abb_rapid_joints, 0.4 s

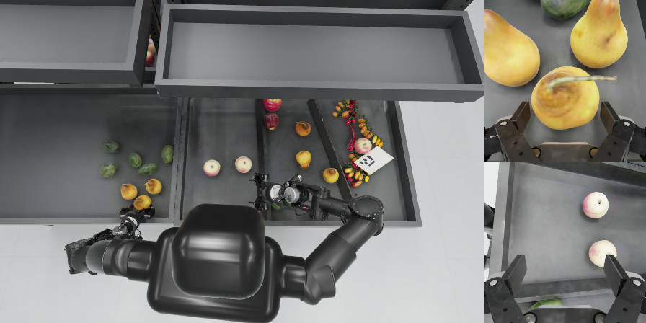R joints 64 -37 -9 102 36 -15 -14, 294 -69 251, 15 58 -80, 96 11 26, 87. L joints 3 35 -27 -56 -77 -19 -4, 209 438 32, 59 7 -80, 11 -99 0, 86. Camera 44 -46 1406, 31 2 -95, 11 -99 2
T_ROB_R: MoveAbsJ [63.7,-37.5,-9.3,101.6,35.7,-14.8,-13.8], vmax, fine, tool0;
T_ROB_R: g_MoveTo 86.8;
T_ROB_L: MoveAbsJ [3.0,34.7,-27.4,-56.1,-77.4,-18.9,-3.8], vmax, fine, tool0;
T_ROB_L: g_MoveTo 86.1;

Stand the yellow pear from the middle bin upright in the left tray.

T_ROB_R: g_MoveTo 87.4;
T_ROB_L: MoveAbsJ [4.0,36.4,-27.5,-59.1,-77.3,-19.2,-4.8], vmax, fine, tool0;
T_ROB_L: g_MoveTo 87.0;
